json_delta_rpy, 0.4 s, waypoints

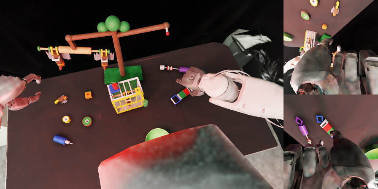R 443 -255 77, 14 -22 -96, -93 -36 -5, 43, tips -48 -71 200, -44 -122 200, -23 -78 100, -3 -80 92, 15 -86 82. L 546 338 207, 34 -28 -90, 89 -21 40, 31, tips -44 81 195, -42 120 196, -19 78 98, 0 79 93, 19 85 82. Camera 190 34 806, 35 -10 -93, -27 -96 0

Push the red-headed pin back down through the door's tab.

{"right": {"position": {"x": 18.8, "y": 112.9, "z": 83.8}, "rotation": {"roll": 4.9, "pitch": 2.6, "yaw": 11.3}, "grip": 0.37, "thumb": {"thumb_x": 1.8, "thumb_y": -3.9, "thumb_z": -1.1}, "index": {"index_x": 1.7, "index_y": 4.2, "index_z": -1.0}}, "left": {"grip": 0.36, "index": {"index_x": 0.1, "index_y": -0.2, "index_z": -0.1}}}
